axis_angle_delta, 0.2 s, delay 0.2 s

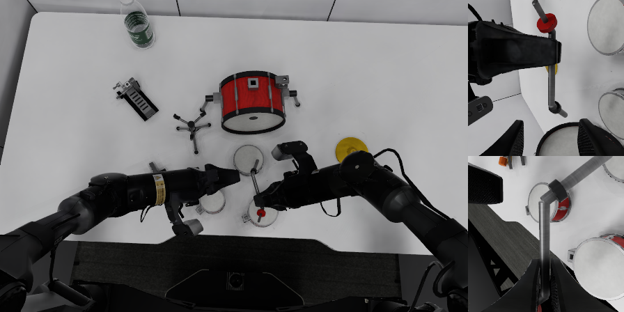R 218 -34 124, -12 70 -71, 35 -64 -69, 6. L 249 37 155, 27 -86 -43, -2 44 -90, 39. Camera 100 16 864, 27 2 -96, 6 -100 0

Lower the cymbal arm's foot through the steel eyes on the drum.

right position: 0.0 0.0 0.0; rotation: 0.22 -0.80 -0.56 0.1; gripper: 0.0
left position: -1.4 -0.6 -0.3; rotation: -0.08 -0.03 -1.00 3.7; gripper: 4.0
